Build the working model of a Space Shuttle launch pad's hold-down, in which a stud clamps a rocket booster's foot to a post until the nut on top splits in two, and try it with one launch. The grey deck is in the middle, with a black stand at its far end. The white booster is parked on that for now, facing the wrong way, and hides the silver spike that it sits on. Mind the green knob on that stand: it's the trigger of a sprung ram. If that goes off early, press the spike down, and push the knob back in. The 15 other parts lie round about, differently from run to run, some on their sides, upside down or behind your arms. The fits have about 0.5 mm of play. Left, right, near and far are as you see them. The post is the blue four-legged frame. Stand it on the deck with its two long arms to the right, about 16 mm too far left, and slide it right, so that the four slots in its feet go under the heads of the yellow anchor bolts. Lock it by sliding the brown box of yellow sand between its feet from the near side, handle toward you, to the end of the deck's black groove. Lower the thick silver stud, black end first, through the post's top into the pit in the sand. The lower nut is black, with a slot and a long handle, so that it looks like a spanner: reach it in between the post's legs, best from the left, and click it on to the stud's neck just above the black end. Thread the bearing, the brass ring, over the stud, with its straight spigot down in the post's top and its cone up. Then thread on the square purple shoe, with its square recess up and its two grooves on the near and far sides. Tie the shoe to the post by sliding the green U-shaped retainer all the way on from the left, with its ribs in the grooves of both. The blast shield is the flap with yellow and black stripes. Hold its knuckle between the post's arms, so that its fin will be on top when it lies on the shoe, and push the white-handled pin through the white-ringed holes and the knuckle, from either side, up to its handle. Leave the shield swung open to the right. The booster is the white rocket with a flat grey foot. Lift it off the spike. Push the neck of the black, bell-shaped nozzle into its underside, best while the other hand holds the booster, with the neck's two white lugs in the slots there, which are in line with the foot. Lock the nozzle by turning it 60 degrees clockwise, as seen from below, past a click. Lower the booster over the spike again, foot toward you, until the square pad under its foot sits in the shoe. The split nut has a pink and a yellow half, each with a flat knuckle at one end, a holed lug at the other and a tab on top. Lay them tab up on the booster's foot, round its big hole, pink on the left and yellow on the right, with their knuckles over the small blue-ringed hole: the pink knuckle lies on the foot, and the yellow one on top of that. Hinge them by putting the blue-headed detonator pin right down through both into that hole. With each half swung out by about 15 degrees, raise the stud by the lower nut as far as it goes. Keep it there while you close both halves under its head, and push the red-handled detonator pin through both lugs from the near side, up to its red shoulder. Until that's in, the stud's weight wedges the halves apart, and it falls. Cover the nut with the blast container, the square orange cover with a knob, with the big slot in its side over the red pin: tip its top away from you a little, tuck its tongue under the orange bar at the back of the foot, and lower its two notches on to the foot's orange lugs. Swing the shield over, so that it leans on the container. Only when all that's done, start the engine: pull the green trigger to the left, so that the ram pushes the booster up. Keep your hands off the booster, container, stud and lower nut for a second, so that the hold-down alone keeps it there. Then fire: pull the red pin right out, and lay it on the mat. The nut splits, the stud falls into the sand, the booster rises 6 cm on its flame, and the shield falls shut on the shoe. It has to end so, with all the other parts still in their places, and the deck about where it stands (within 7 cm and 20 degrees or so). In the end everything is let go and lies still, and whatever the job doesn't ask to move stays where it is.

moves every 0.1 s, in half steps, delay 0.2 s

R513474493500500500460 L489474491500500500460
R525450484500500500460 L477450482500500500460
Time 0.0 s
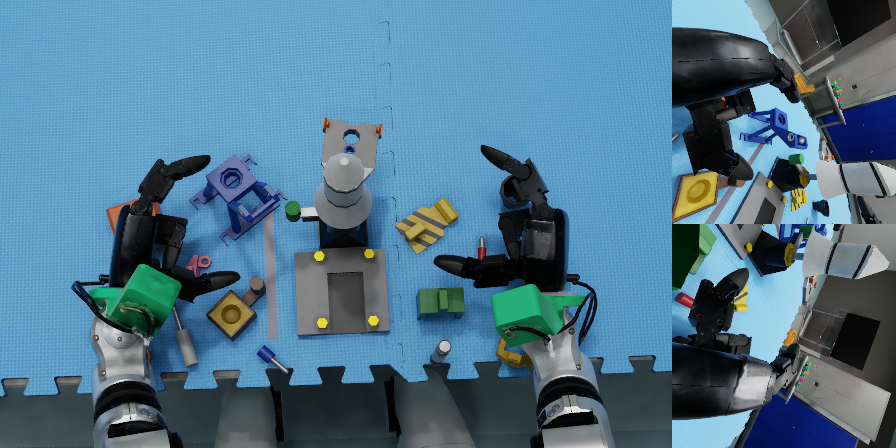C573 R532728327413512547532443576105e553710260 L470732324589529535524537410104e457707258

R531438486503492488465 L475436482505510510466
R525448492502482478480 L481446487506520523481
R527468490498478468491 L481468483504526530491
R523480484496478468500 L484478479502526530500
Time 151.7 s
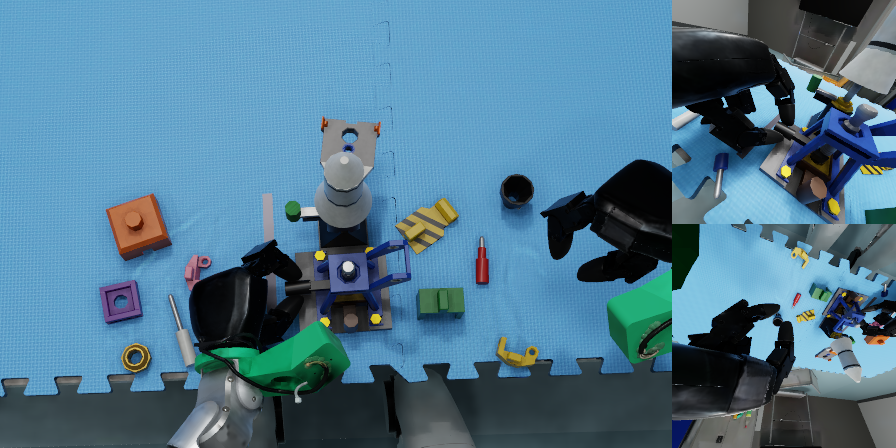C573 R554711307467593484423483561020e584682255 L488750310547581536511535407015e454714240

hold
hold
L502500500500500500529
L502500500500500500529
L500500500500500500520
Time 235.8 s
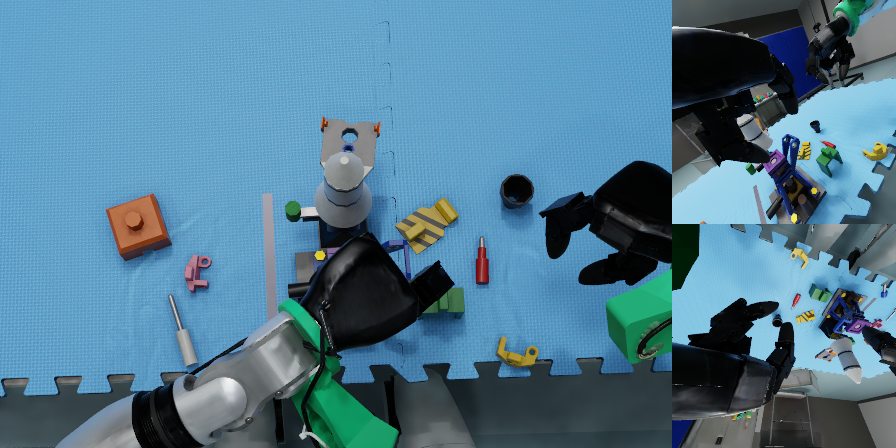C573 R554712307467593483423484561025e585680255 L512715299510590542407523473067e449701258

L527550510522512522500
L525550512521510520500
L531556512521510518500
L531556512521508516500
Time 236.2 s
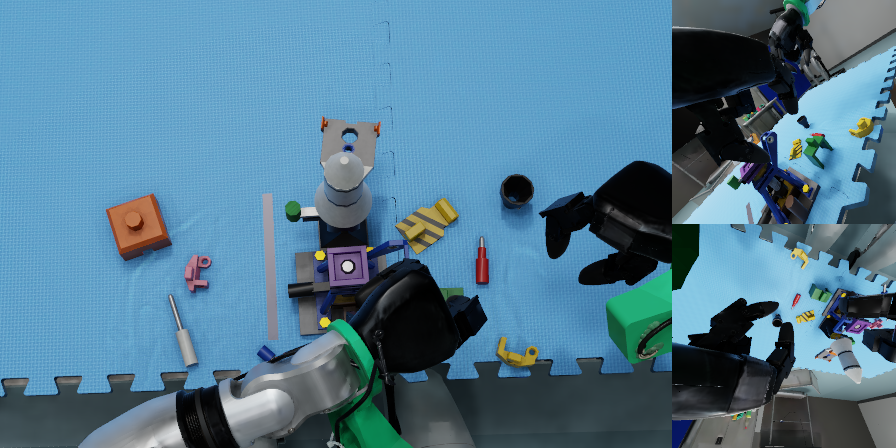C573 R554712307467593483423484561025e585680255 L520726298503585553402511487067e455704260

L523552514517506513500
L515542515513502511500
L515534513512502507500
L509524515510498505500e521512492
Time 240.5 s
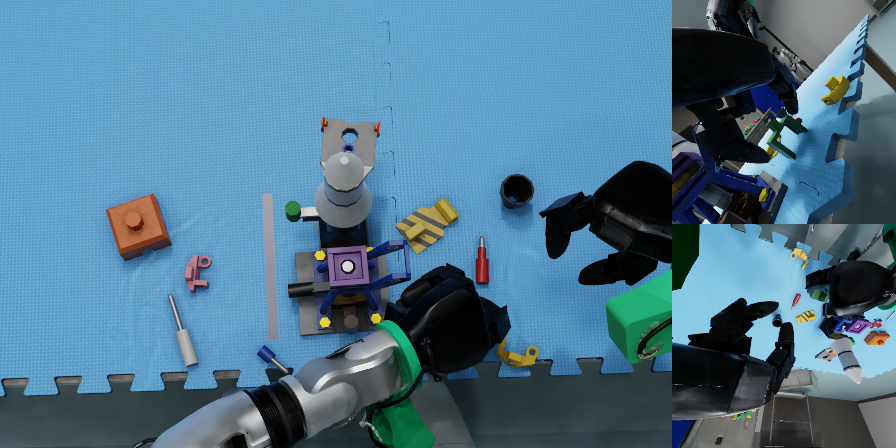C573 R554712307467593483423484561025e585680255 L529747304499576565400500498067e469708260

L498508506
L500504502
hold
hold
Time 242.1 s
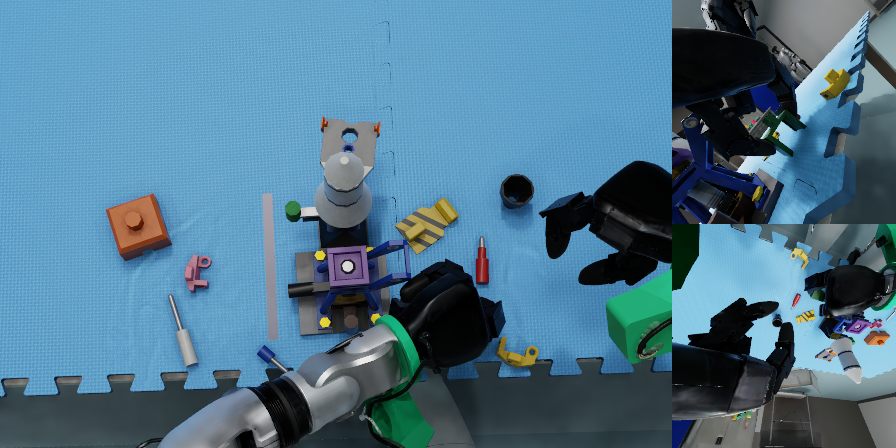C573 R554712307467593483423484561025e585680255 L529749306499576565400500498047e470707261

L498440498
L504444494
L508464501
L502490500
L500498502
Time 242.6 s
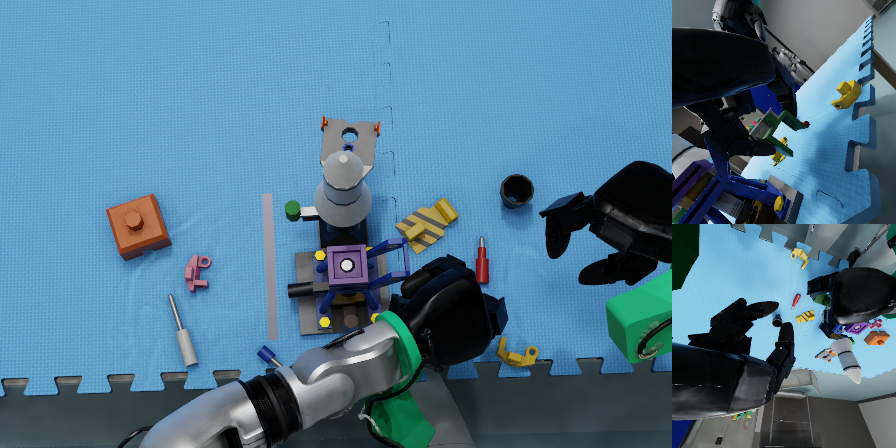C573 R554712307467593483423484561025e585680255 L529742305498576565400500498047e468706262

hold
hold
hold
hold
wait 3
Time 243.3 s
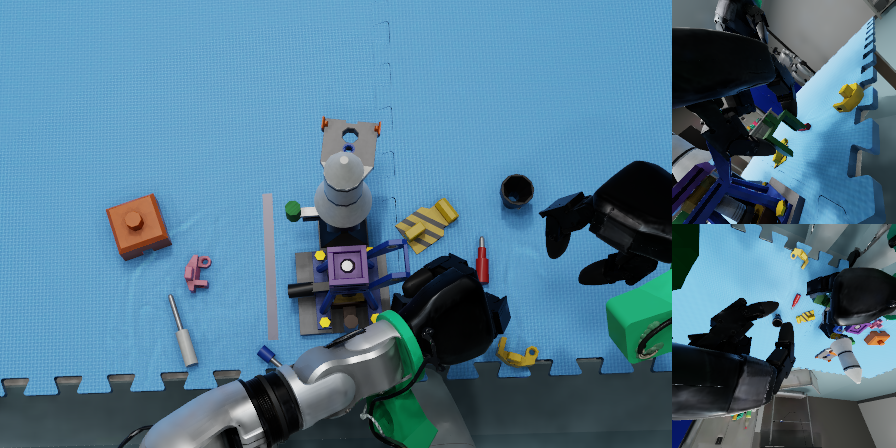C573 R554712307467593483423484561025e585680255 L529742305499576565400500498047e467706262

hold
L493458483494494496490
L487418465491490489490
L487400457486486479490
L481414462480482474490
L476434478476476472490
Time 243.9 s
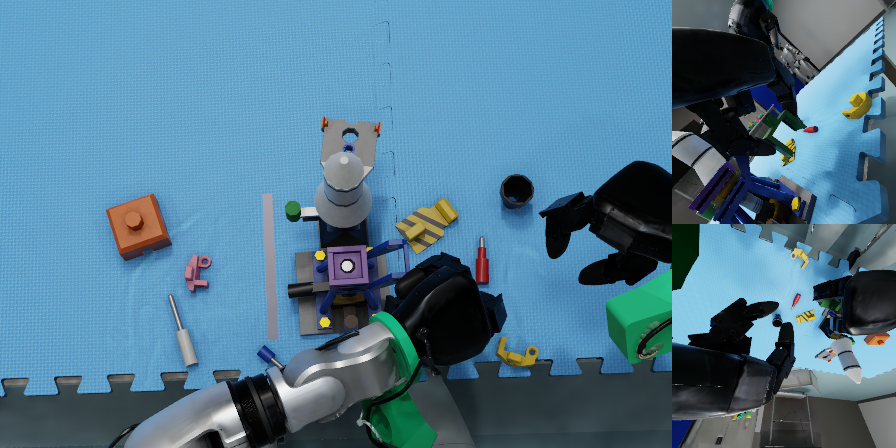C573 R554712307467593483423484561025e585680255 L527734303497578562400502493047e464706262

L471448484476474470490
L471460490476474470490
L468464494476472470490
L468470498476474472490
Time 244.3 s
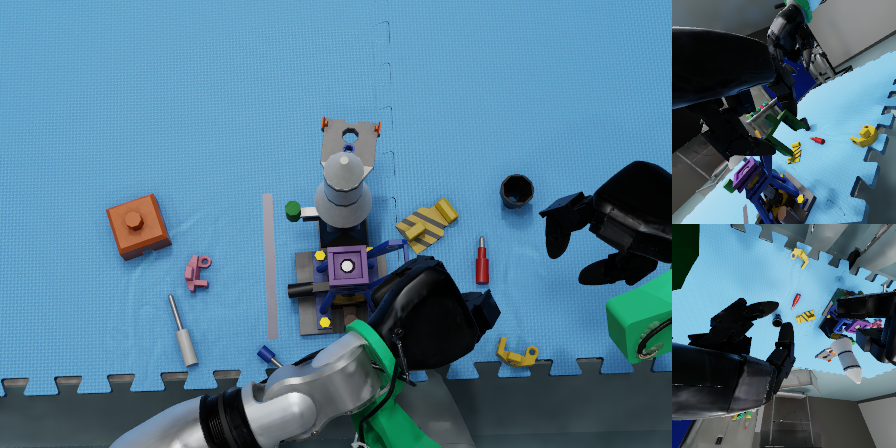C573 R554712307467593483423484561025e585680255 L522724298503586551404515478047e459707259

L466476497476474472490
L466480497476474472490
L468480498476472472490
L468484500476472472490
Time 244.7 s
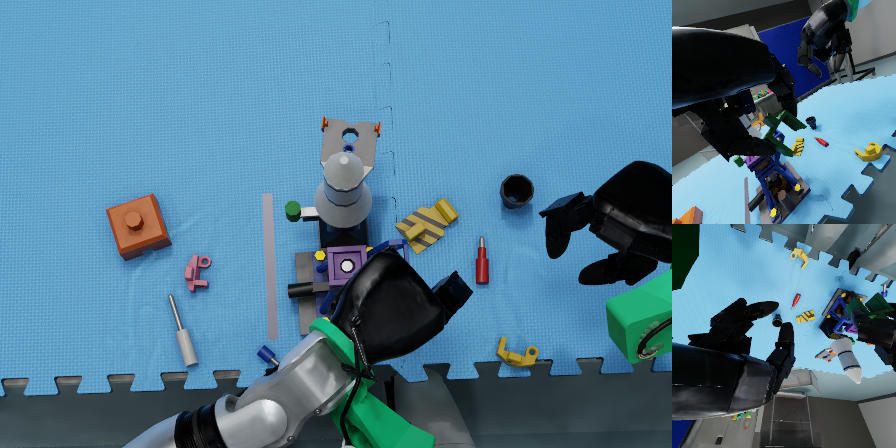C573 R554712307467593483423484561025e585680255 L516719298510592538412526460047e456709254

L466486501476472472490
L466488501476474472490
L466490501476474472490
L466492501474474474490
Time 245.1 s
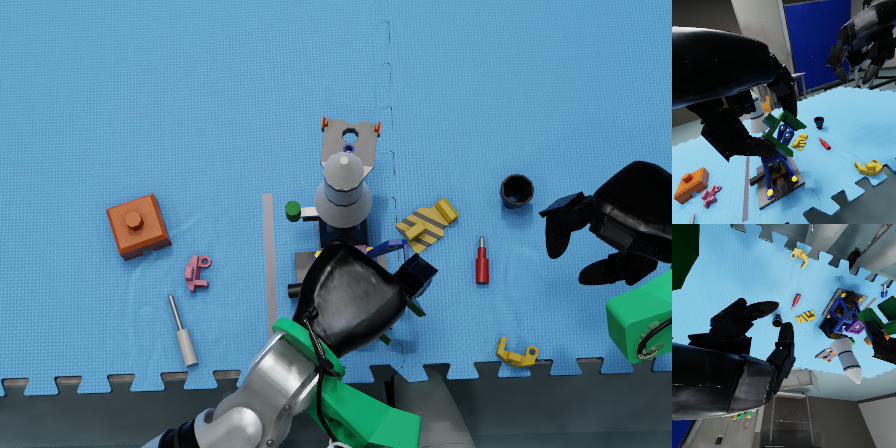C573 R554712307467593483423484561025e585680255 L511717298521594527425533442047e455711250

L466494501474474474490
L468496502476474472490
L468500502476474472490
L468500504474474474490
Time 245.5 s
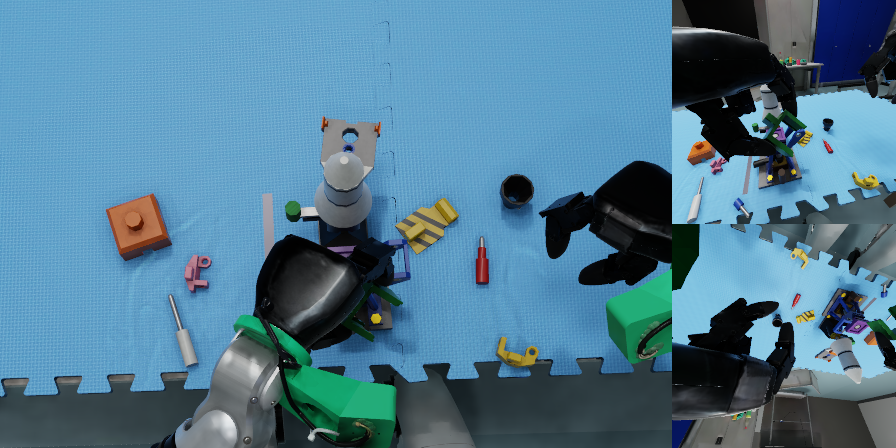C573 R554712307467593483423484561025e585680255 L505715298533593517442534426047e454712246

L468500504474474474490
L468504504474474474490
L468508504474474474490
L468510504476474474490
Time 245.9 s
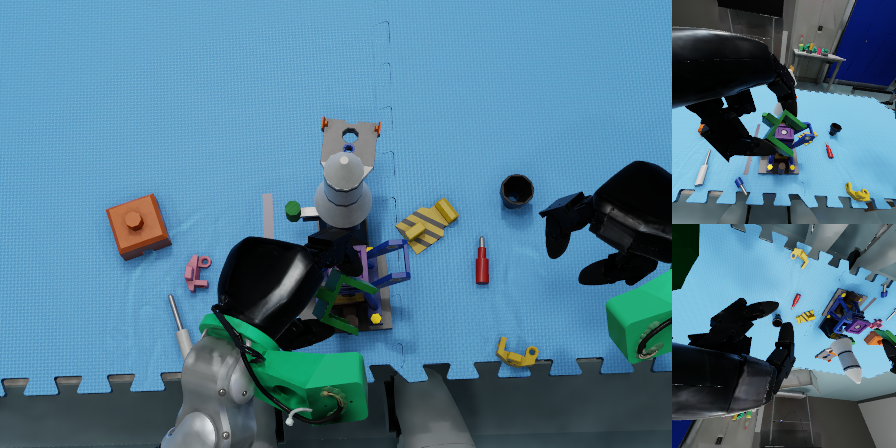C573 R554712307467593483423484561025e585680255 L499715299546588510461530413047e455714243

L467514506474474474490
L467518508474476474490
L467522510474476474490
L469530512474476474490
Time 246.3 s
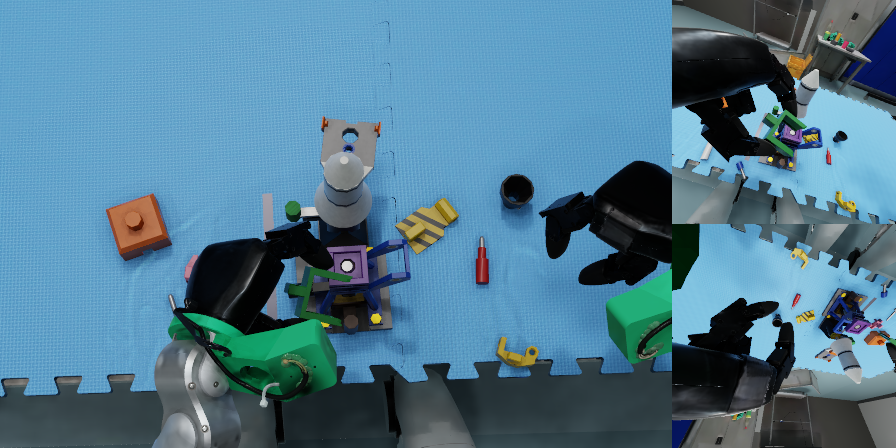C573 R554712307467593483423484561025e585680255 L494716301559580506480522405047e457715240

L469536514472476474490
L474548520477480480490
L480554521481484485490
L491544513488492493490
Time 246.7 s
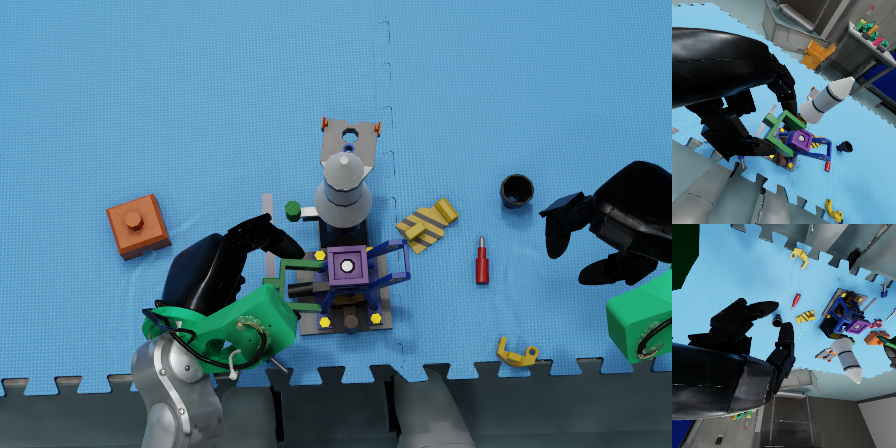C573 R554712307467593483423484561025e585680255 L488721303571570505498509400047e460716239

L495538510492496495490
L499534510496498498490
L501534510496500498490
L501530508496500498490
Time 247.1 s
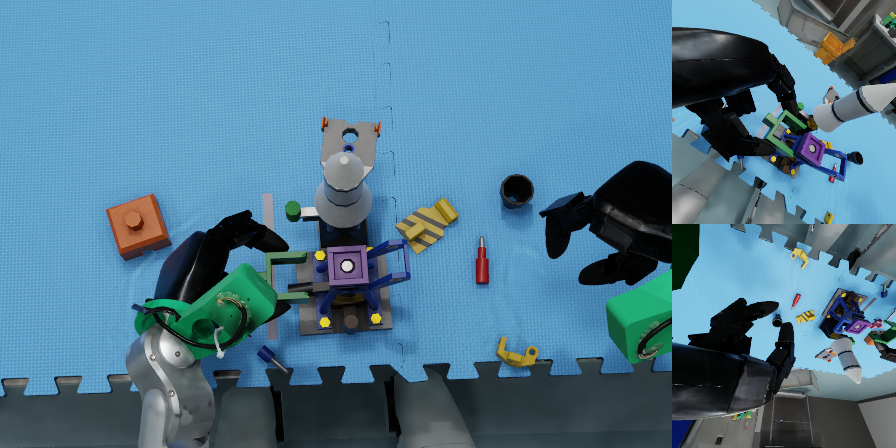C573 R554712307467593483423484561025e585680255 L485728307575566506506502400047e461717239

L504520504
L510514503
L516510501
L520512501
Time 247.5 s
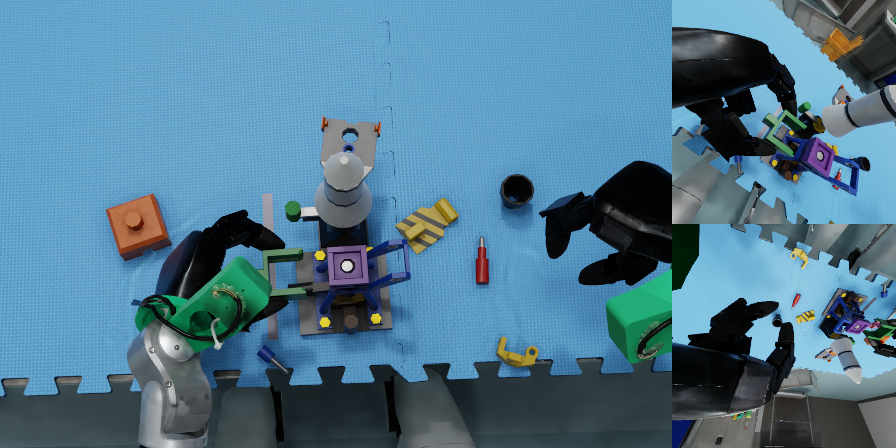C573 R554712307467593483423484561025e585680255 L484732308576565506508499400047e462717240

L522512502500504500490
L522512502
L516508499
L512506497
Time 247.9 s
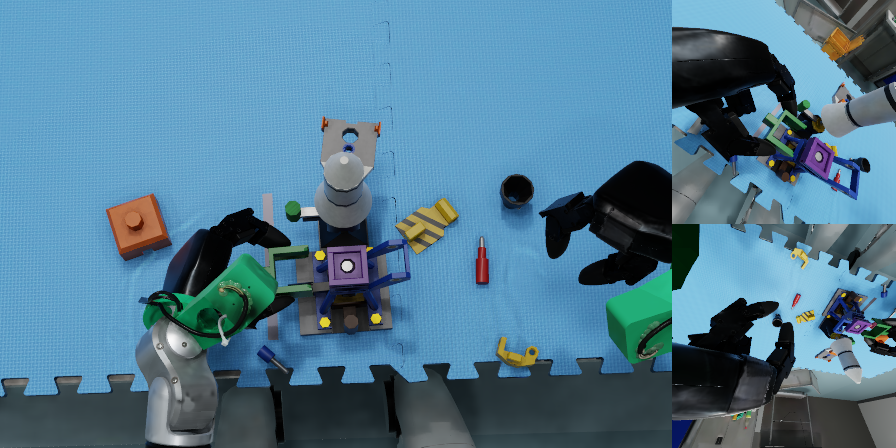C573 R554712307467593483423484561025e585680255 L486734309577564506509499400047e463717240

L510502497
L510502497
L510500495
L510502495
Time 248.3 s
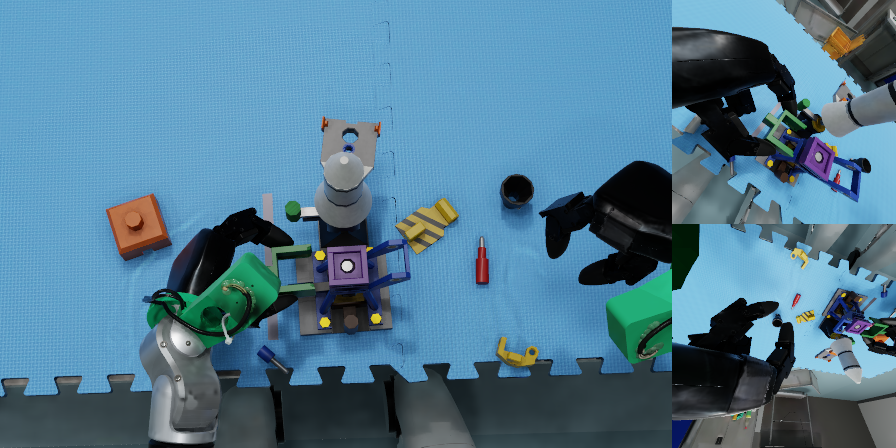C573 R554712307467593483423484561025e585680255 L487735310577564506509499400047e464717241

L510500495
L510500495
L510500495
L510502495
L510500495
L508500497
L506502496
L506502496
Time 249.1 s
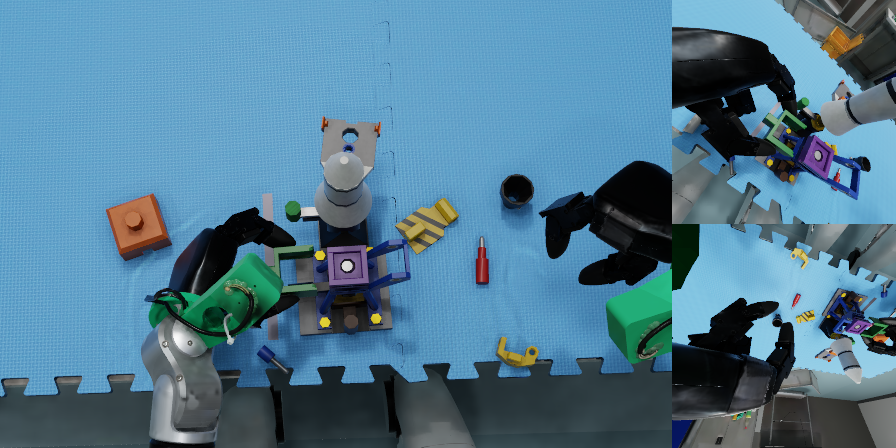C573 R554712307467593483423484561026e585680255 L487735310577564506508499400047e464717241

L506502496
L506502496
L506502496
L506502496
L504502496
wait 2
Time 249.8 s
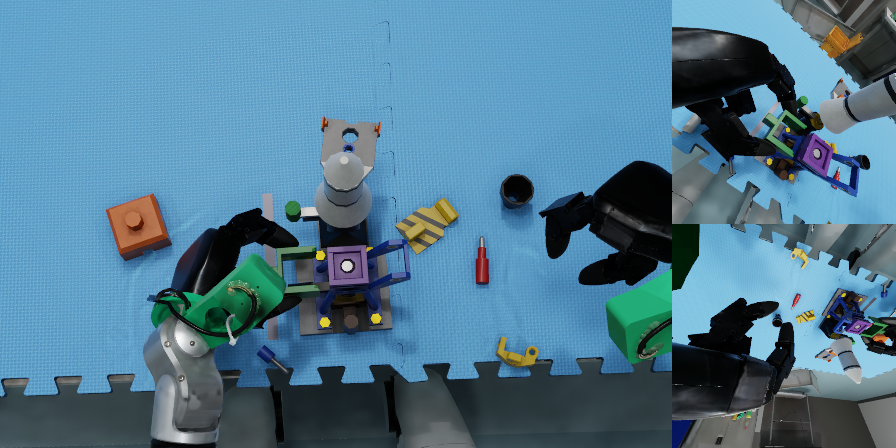C573 R554712307467593483423484561026e585680255 L488735309577564505507499400047e464717241

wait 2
L504500500
L508500501
L510500501
L510502501
L506502502
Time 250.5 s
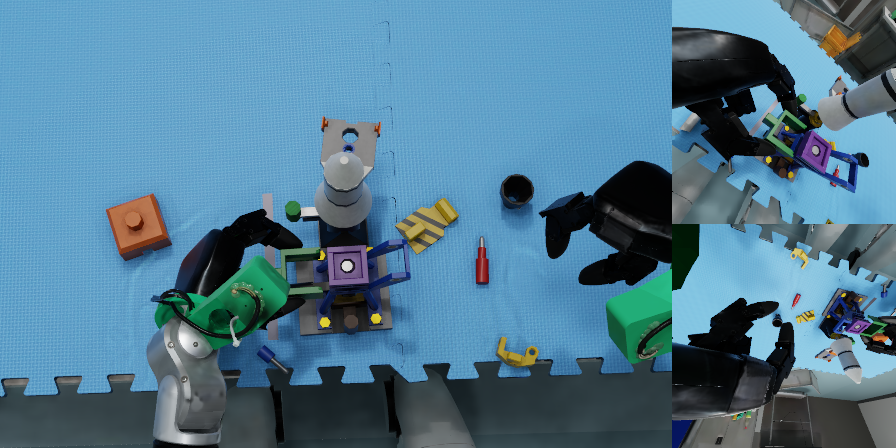C573 R554712307467593483423484561026e585680255 L489735309577564505506499400047e464717241

hold
hold
hold
L500502502498498500490
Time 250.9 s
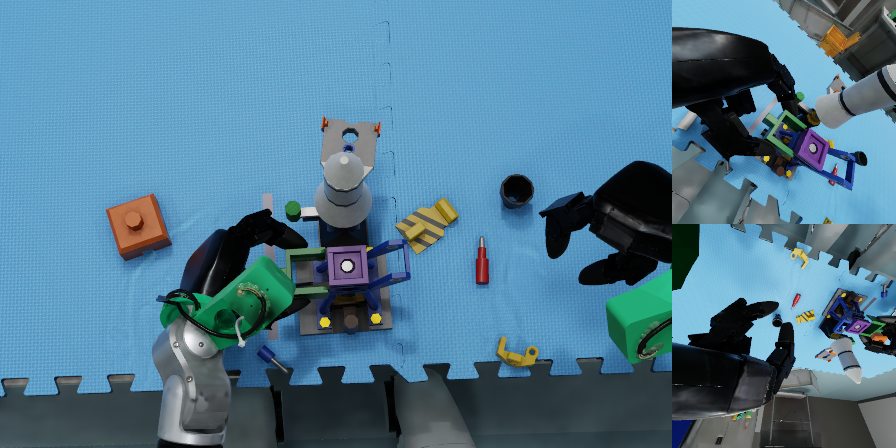C573 R554712307467593483423484561026e585680255 L490735309577564505506500400047e465717241

hold
hold
hold
hold
hold
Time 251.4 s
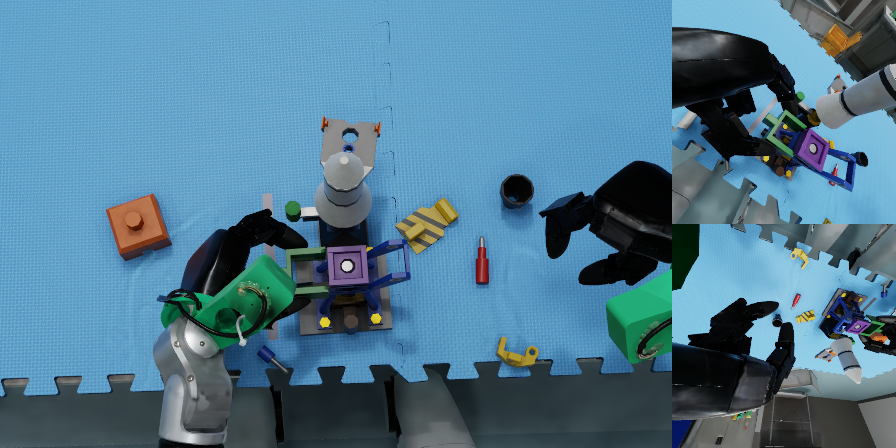C573 R554712307467593483423484561026e585680255 L490735309577564505507499400047e465717241

L500500500
L504500500
L504500500
L506500500
L506500500
L508500501
L508500501
L506500500
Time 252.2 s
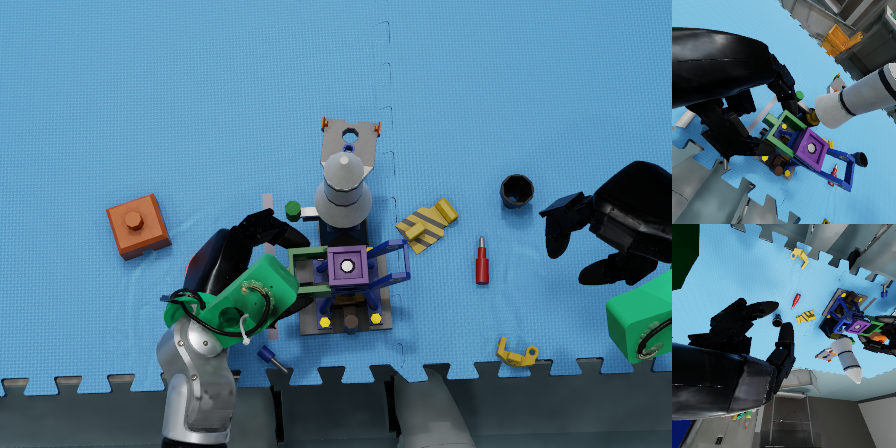C573 R554712307467593483423484561026e585680255 L491735310577564505507499400047e465717241

L504500500
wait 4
L510500499
L516500499
L520500501
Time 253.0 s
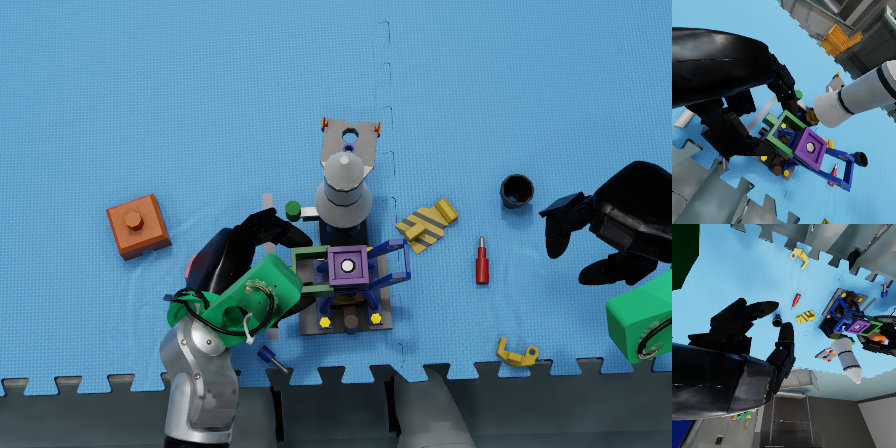C573 R554712307467593483423484561026e585680255 L492735310577564505508499400047e466717241

L526500502
L528500500
L526502500
L520502499
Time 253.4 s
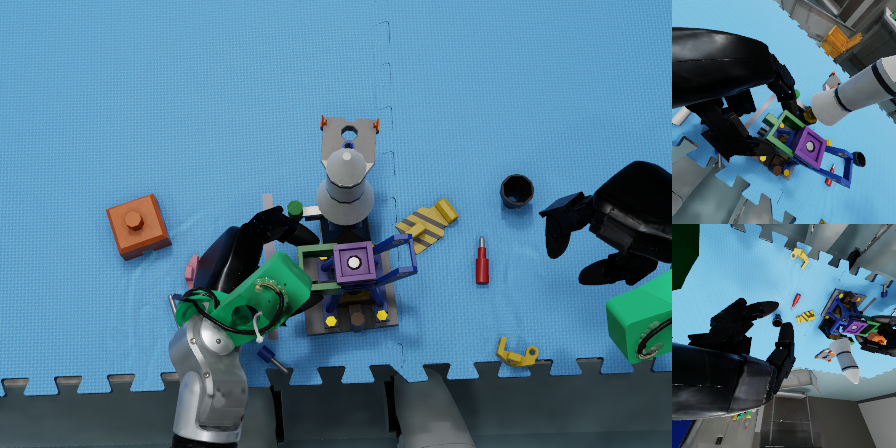C573 R554712307467593483423484561026e585680255 L494735310576564506508499400047e467717242

L522502500
L522502498
L522502498
L520502498
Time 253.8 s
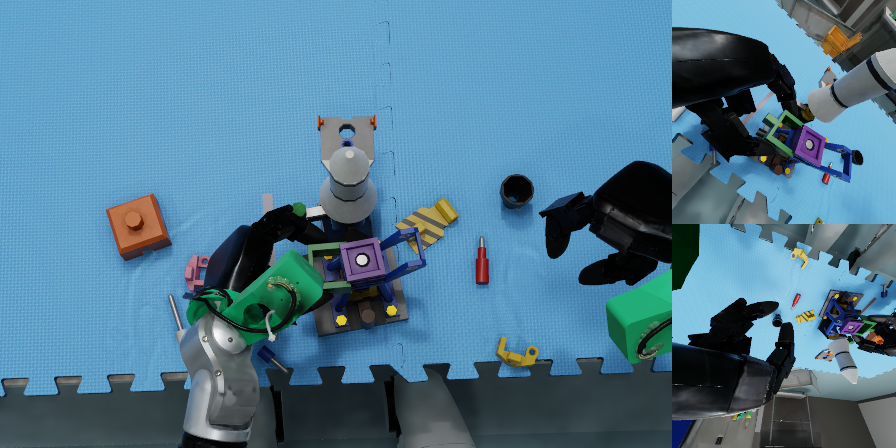C573 R554712307467593483423484561026e585680255 L496735311576565506509499400047e469717242

L520502498
L518502497
L514502497
L512502497
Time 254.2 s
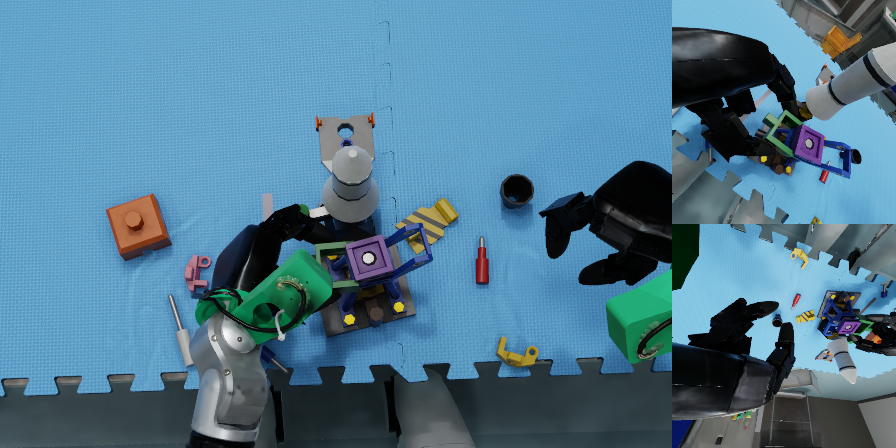C573 R554712307467593483423484561026e585680255 L498735311576565506509499400047e470717242

L510502497
L512502497
L512500497
L510502497
L510502497
L512500497
L510502497
L510502497
L510502497
L510500497
L514502497498502500490
L516502495496502502490
L516502495
L514502495
L512502495
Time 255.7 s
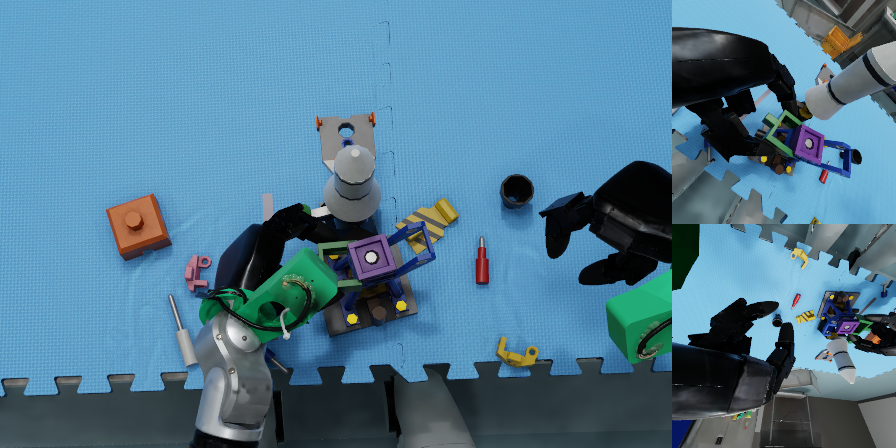C573 R554712307467593483423484561026e585680255 L498735311575566507510499400047e470717243

L512502495
L512502495
L512502495
L512502495
L512502495
L512502495
L512502495
L512502495
L512502495
L512502495
L514502495
L516504495
L516504495
L516502495498506498490
L514502495496506500490
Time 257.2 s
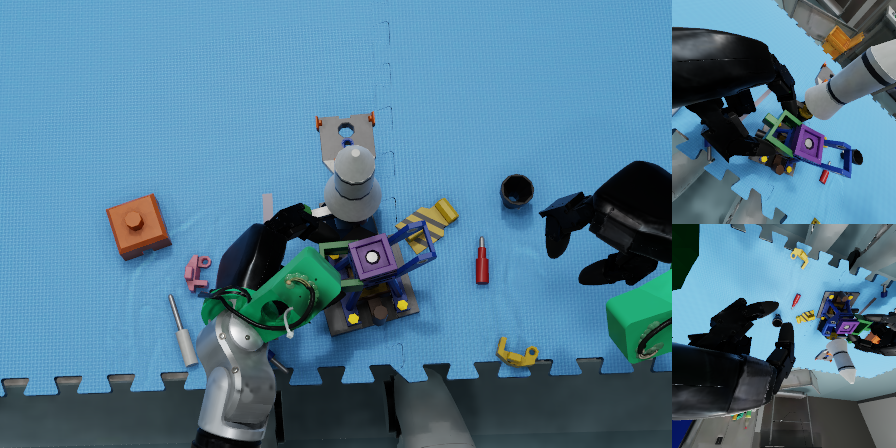C573 R554712307467593483423484561026e585680255 L499735311575566507510499401047e471717243

L514504495496506498490
L513504493
L513504493
L513504493
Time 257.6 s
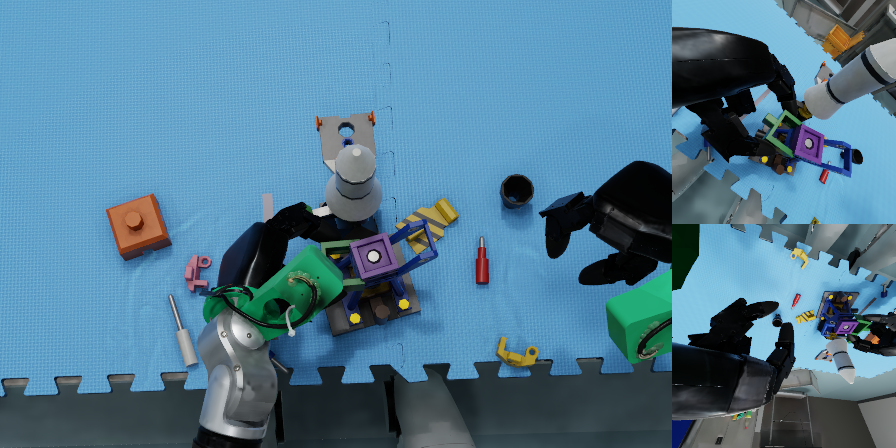C573 R554712307467593483423484561026e585680255 L499735311575566506510498400047e471717243

L513504493
L512504495
L512504495
L513504493
L511504493
L511504493
L511502493
L506502496498502500490
L502502498
L504502498
L506502496
L504502496
L504502496
L506502496
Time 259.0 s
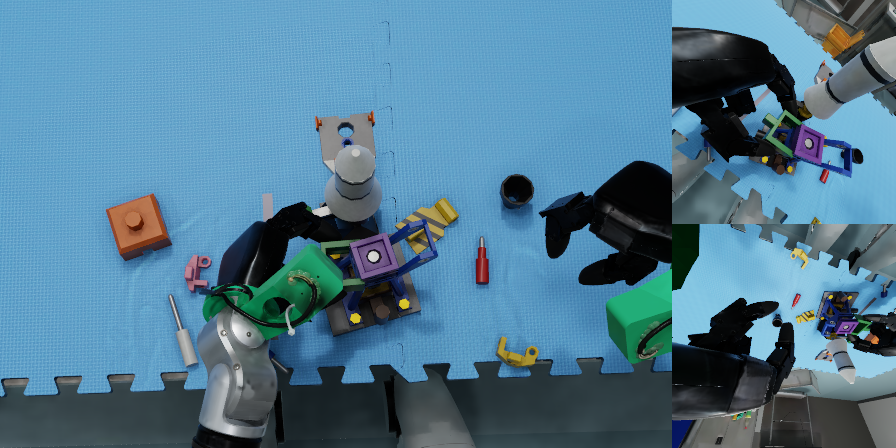C573 R554712307467593483423484561026e585680255 L499735311574567505509498400047e471717244

L506502496
L504502496
L506502496
L506502496
L504502496
L506502496
L506502496
L506502496
L506502496500500498531
L506502496500500498531
L504500498500502498526
L500500500500502500516
L500500498500502500511
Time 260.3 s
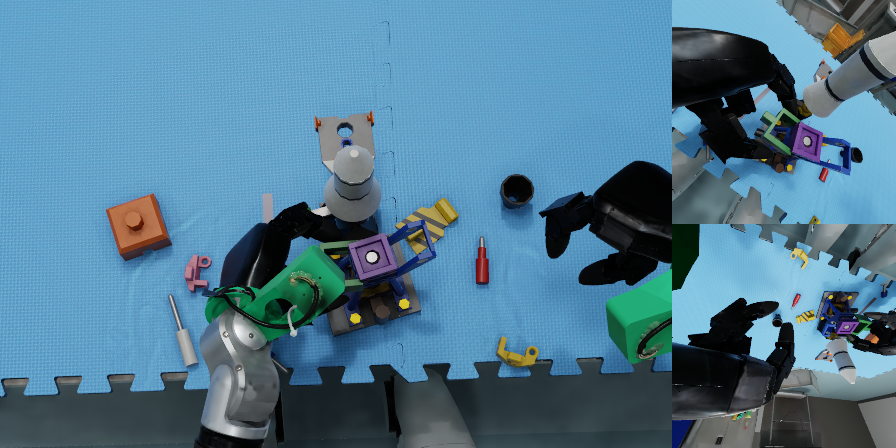C573 R554712307467593483423484561026e585680255 L500735311575566505509498400057e471717243

L500498498500500500508
L502498500500500500507
L500498500500500500506
L500500500500500500505
